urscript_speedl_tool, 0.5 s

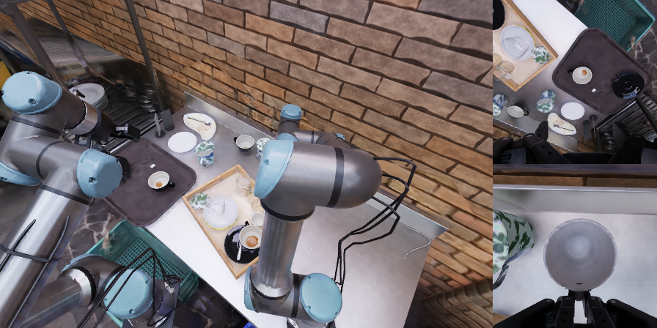R 149 883 671, -5 100 -7, 80 0 -60, 14. L -364 526 506, 3 87 49, -100 2 3, 88. Camera 958, 0 79 62, 100 -1 0

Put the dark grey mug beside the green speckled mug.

speedl(in_tool([0.018, -0.005, 0.026, 0.00, 0.00, 0.00]), a=5) # right
rq_move(254) # right
speedl(in_tool([0.000, 0.000, 0.000, 0.00, 0.00, 0.00]), a=5) # left
rq_move(0) # left
